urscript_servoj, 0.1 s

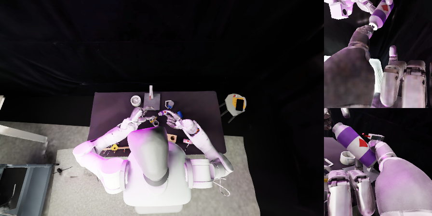R joints 9 -43 66 118 20 -35 -32, 415 -69 226, 56 76 33, 9 -45 89, 28, tips -42 -78 194, -40 -121 199, -24 -81 96, -2 -80 90, 17 -88 80. L joints 51 -57 11 107 -78 -44 21, 405 26 250, 15 -97 -20, 89 4 46, 49, tips -46 68 189, -46 132 194, -24 86 93, -4 87 86, 15 92 76. Camera 41 -14 1267, 36 -2 -93, -3 -100 2
servoj([0.1498, -0.7478, 1.1558, 2.0627, 0.3456, -0.6074, -0.5669]) # right
rq_move(179) # right
set_thumb([-0.042, -0.078, 0.194]) # right
set_index([-0.040, -0.121, 0.199]) # right
set_middle([-0.024, -0.081, 0.096]) # right
set_ring([-0.002, -0.080, 0.090]) # right
set_little([0.017, -0.088, 0.080]) # right
servoj([0.8841, -0.9912, 0.1882, 1.8618, -1.3574, -0.7743, 0.3651]) # left
rq_move(122) # left
set_thumb([-0.046, 0.068, 0.189]) # left
set_index([-0.046, 0.132, 0.194]) # left
set_middle([-0.024, 0.086, 0.093]) # left
set_ring([-0.004, 0.087, 0.086]) # left
set_little([0.015, 0.092, 0.076]) # left

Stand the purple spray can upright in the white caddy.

servoj([0.2031, -0.7166, 1.1589, 2.0348, 0.4591, -0.7405, -0.6325]) # right
rq_move(255) # right
servoj([0.8755, -0.9908, 0.1990, 1.8618, -1.3623, -0.7715, 0.3647]) # left
rq_move(115) # left
set_thumb([-0.046, 0.069, 0.189]) # left
